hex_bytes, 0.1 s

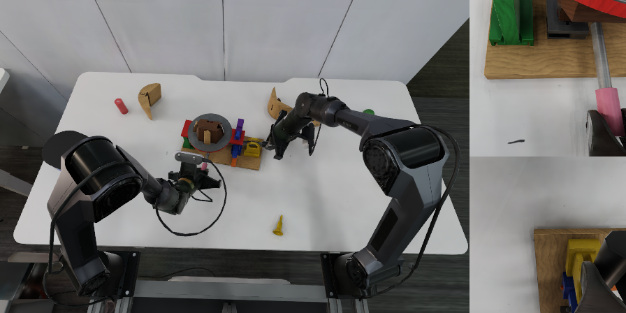R 129 674 379, -31 95 6, -18 0 -98, 20. L -93 729 302, 23 72 65, 97 -12 -22, 17. Camera 765, 2 90 44, 100 -2 0

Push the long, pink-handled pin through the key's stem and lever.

800800800800800800FFF7E38097E68007D380CFFF
